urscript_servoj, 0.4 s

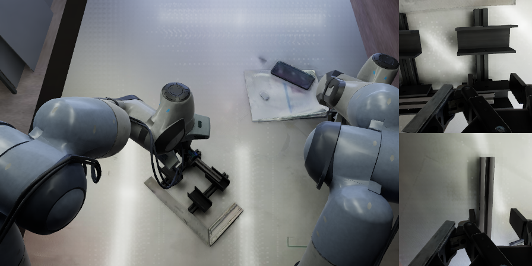R joints -12 34 -9 -102 7 136 -9, 613 -523 66, -1 0 -100, 28 96 0, 49. L joints -27 18 -3 -127 3 145 10, 476 13 76, 0 2 -100, 68 73 1, 50. Camera -59 -81 1105, 52 3 -85, 6 -100 0
servoj([-0.2114, 0.5925, -0.1650, -1.7865, 0.1280, 2.3746, -0.1561]) # right
rq_move(113) # right
servoj([-0.4774, 0.3125, -0.0578, -2.2166, 0.0554, 2.5339, 0.1737]) # left
rq_move(109) # left

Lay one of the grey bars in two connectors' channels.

rq_move(111) # right
servoj([-0.4750, 0.2931, -0.0625, -2.2450, 0.0208, 2.5442, 0.1611]) # left
